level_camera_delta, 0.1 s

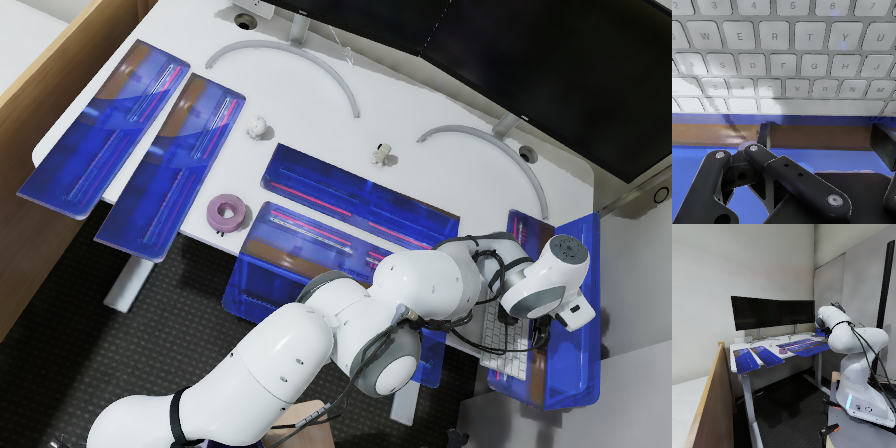R 783 981 331, 41 90 -15, 28 3 96, 87. Camera 994, 25 85 47, 96 -28 0

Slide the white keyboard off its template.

R505511506503498497501
